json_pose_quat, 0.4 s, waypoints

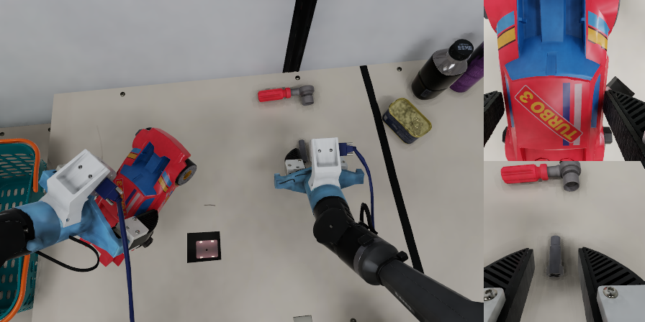R 403 -208 54, 77 -6 -63, -6 -100 2, 41. L 322 136 174, 38 -42 -82, -74 -68 1, 94. Camera 169 -44 723, 33 -3 -94, -11 -99 -1
{"right": {"position": [0.403, -0.208, 0.054], "rotation": [0.021, 0.903, -0.025, 0.428], "gripper": 0.041}, "left": {"position": [0.322, 0.136, 0.174], "rotation": [0.124, 0.874, -0.383, 0.272], "gripper": 0.094}}

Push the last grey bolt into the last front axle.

{"right": {"position": [0.404, -0.205, 0.017], "rotation": [0.015, 0.907, -0.027, 0.420], "gripper": 0.040}, "left": {"gripper": 0.053}}
